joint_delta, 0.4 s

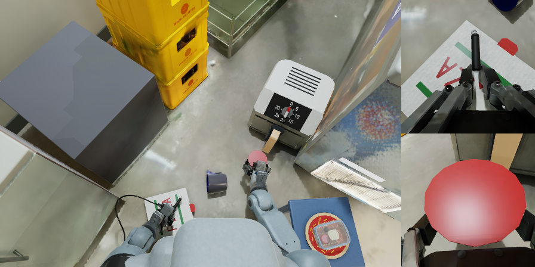R joints -74 71 7 87 33 -13 28, 467 -229 99, 76 -10 -64, -14 -99 0, 88. L joints 101 -55 -13 -105 -12 20 5, 231 174 84, 50 -32 -80, -54 -84 0, 13. Camera 74 31 1449, 37 2 -93, 2 -100 -1

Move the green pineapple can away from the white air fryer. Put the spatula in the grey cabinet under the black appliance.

R551500451470478478450489 L459459473516468543477487
